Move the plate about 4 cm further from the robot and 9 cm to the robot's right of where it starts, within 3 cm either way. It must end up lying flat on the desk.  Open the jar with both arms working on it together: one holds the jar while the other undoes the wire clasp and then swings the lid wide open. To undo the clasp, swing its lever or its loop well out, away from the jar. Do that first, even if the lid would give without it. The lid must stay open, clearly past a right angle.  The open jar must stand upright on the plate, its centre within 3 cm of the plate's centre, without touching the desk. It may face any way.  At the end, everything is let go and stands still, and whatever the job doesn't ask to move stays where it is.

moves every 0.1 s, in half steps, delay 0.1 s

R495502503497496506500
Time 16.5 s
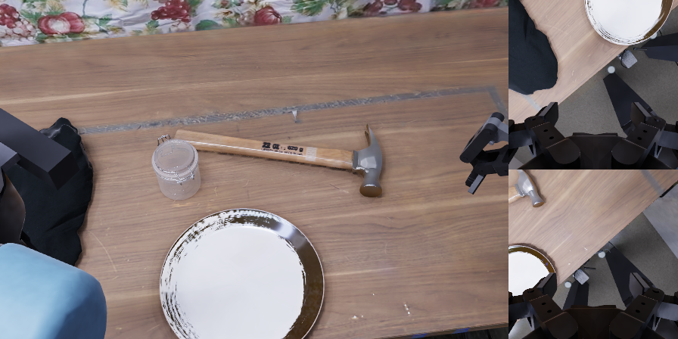C556 R570622316501600502582500443085 L444626296500600496584498445085

R491506507496492512500
R478512513492484527500
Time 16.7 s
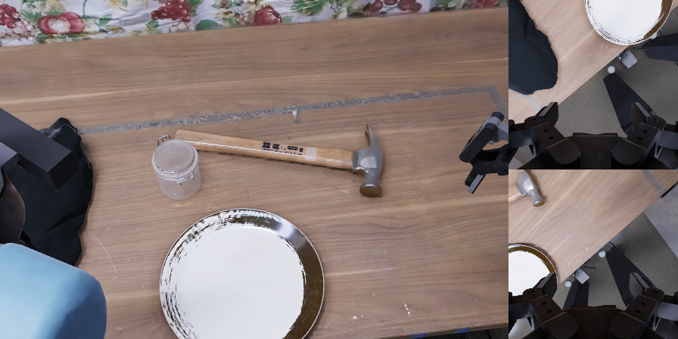C556 R569622317498600501583502445085 L444626296500600496584498445085

R469518518490478539500
R453526529493468562500
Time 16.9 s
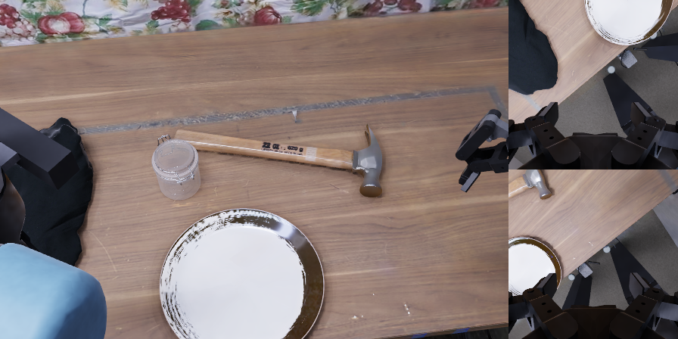C556 R567623318491600499585507448085 L444626296500600496584498445085

R444532536497466574500
R433538543513468589500
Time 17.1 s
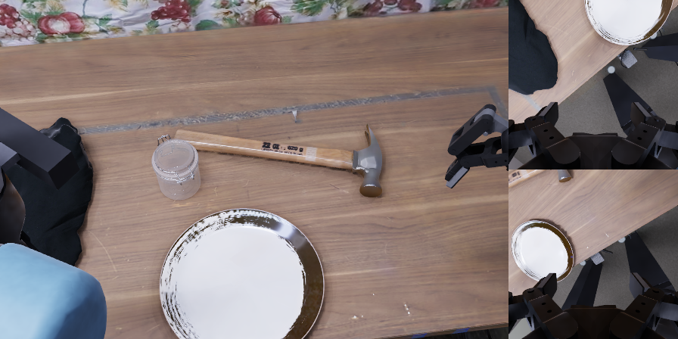C556 R561626322466594494587529460085 L444626296500600496584498445085

R429540544524474595500
R427542544543486593500
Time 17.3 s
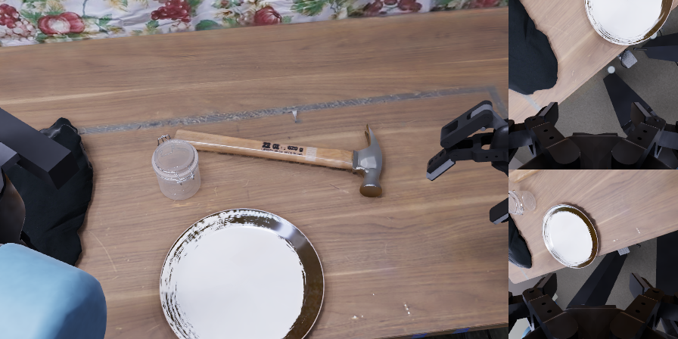C556 R557629325447584494581549467085 L444626296500600496584498445085

R429542542551496589500
R430546538561512578500
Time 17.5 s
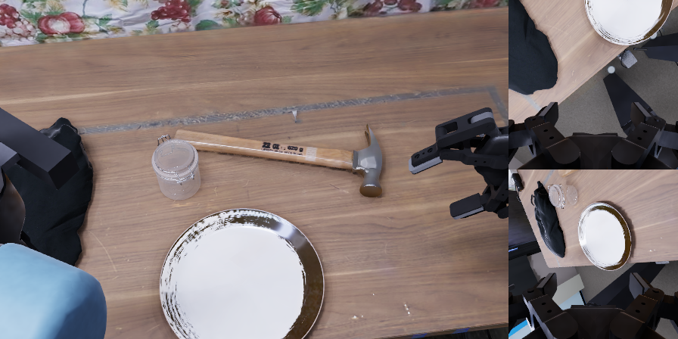C556 R550632329424565502563574479085 L444626296500600496584498445085

R432548536564520570500
R433552530564532556500
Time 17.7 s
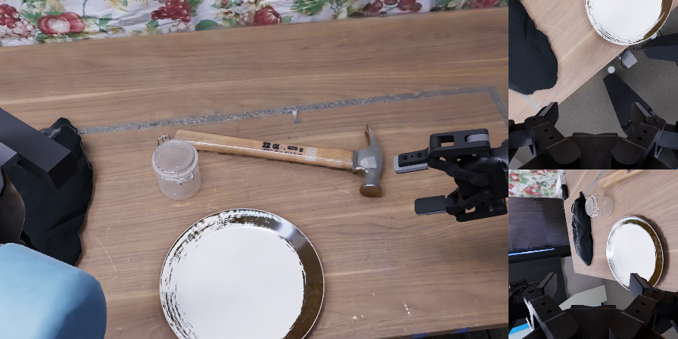C556 R544636333411543516542590494085 L444626296500600496584498445085

R435554527562538546500
R436560521556542531500
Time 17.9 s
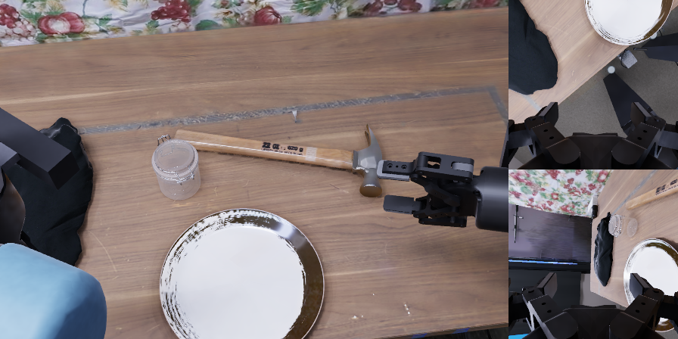C556 R538641336408522532526596510085 L444626296500600496584498445085

R439562517550544520500
R446552510537536510500
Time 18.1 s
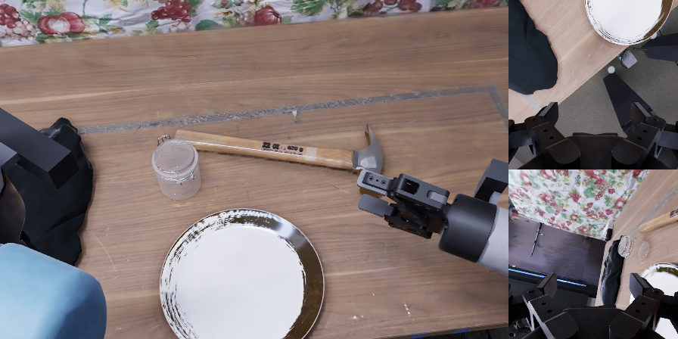C556 R532646338412506547519595524085 L444626296500600496584498445085

R459544504520528499500
R457550504516528488500
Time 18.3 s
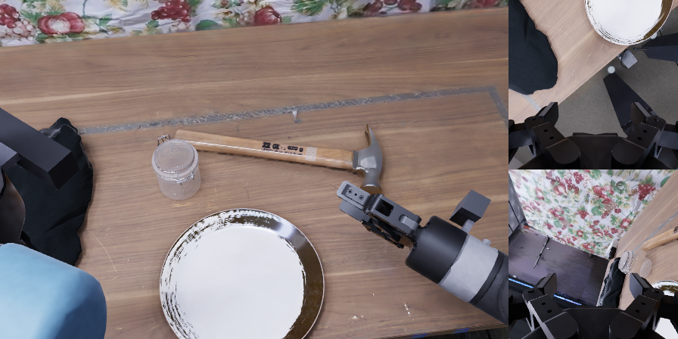C556 R527651339418497557520592533085 L444626296500600496584498445085

R447566500514532474500
R439576499516532464500
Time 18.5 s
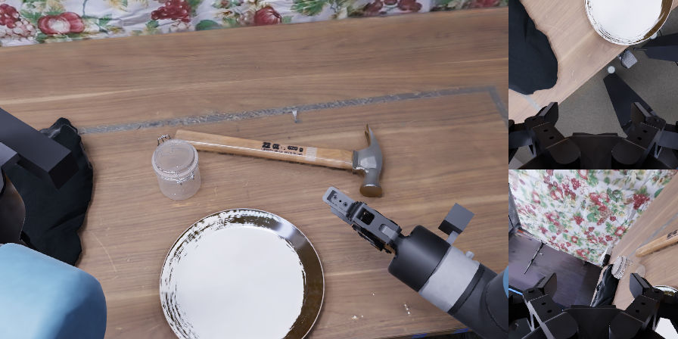C556 R524655340423498564527590535085 L444626296500600496584498445085

R440582493506524444500
R441584487502516436500
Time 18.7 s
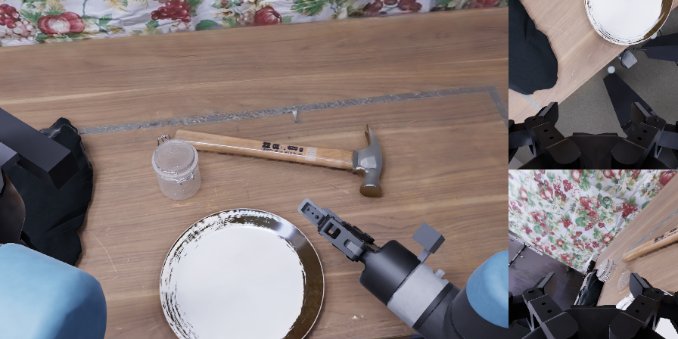C556 R517664340432507573546582535085 L444626296500600496584498445085

R440588483496502417500
R440588481495492408500
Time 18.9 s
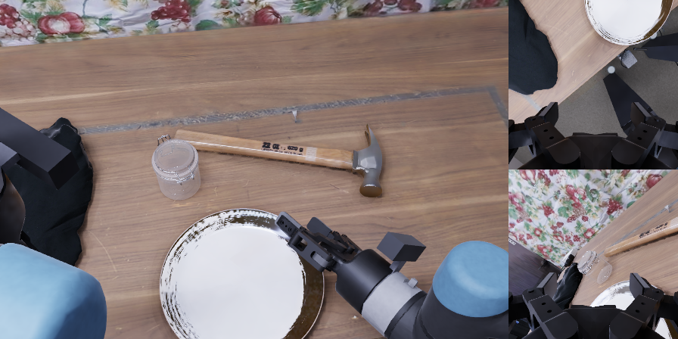C556 R513669339437519575561572533085 L444626296500600496584498445085

R444584480494480402500
R449580478494474402500
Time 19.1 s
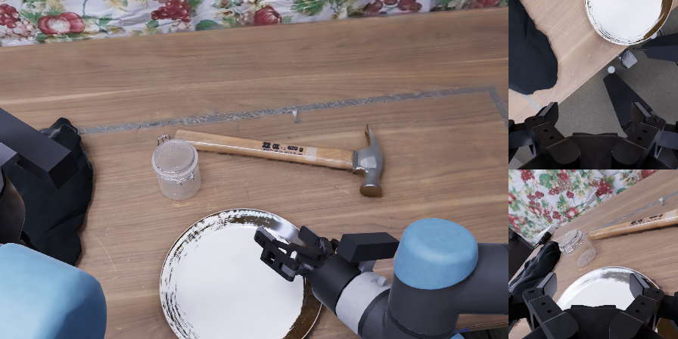C556 R508677337443539573579551535085 L444626296500600496584498445085

R461568480495470414500
R468556483496470429500
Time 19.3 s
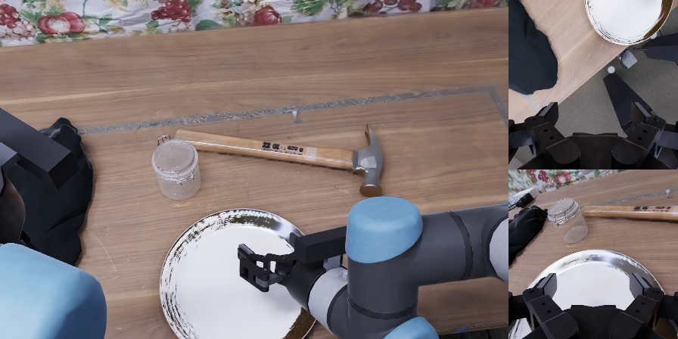C556 R503684336452556567587526541085 L444626296500600496584498445085

R480538487497476453500
R485526490497484467500
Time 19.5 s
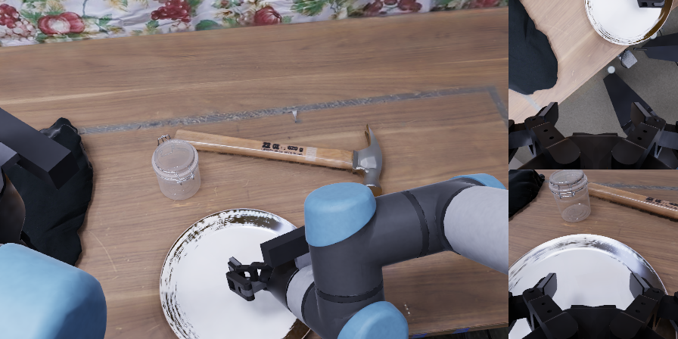C556 R500689335460568562586505550085 L444626296500600496584498445085

R495514493498492486500
R499508494499498494500
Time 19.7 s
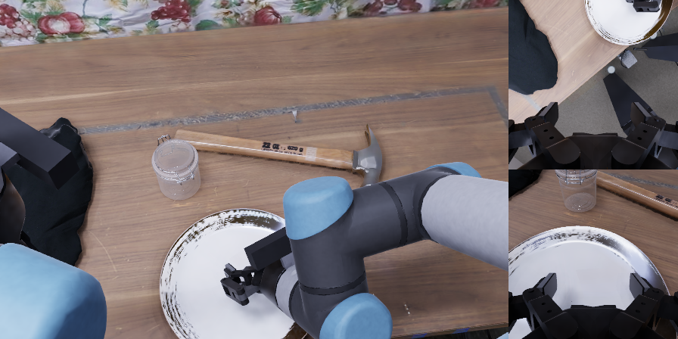C556 R499690334462570561585501553085 L444626296500600496584498445085

R501504496
R501504494
